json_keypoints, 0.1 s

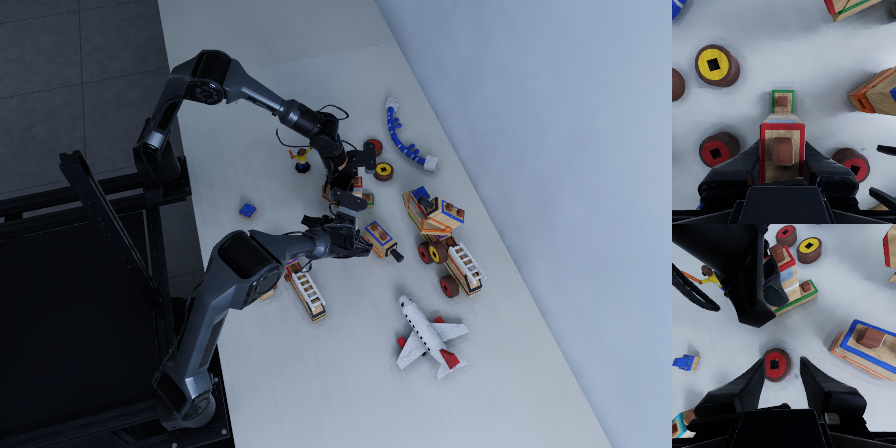R 366 20 52, 13 60 -79, 80 -53 -27, 45. L 423 126 43, 23 -6 -97, -25 -97 0, 31. Camera 180 -662 1129, 15 54 -83, 97 -26 0
{"right": {"points": [349.9, -52.2, 146.2, 339.9, 37.6, 60.8, 392.1, 3.0, 43.1]}, "left": {"points": [394.8, 132.9, 159.0, 416.5, 101.3, 42.4, 429.2, 150.9, 42.6]}}

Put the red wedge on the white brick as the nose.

{"right": {"points": [350.0, -52.0, 146.4, 339.8, 37.7, 60.9, 392.3, 3.0, 43.2]}, "left": {"points": [386.1, 134.7, 133.9, 402.8, 110.9, 15.8, 412.0, 150.0, 16.0]}}
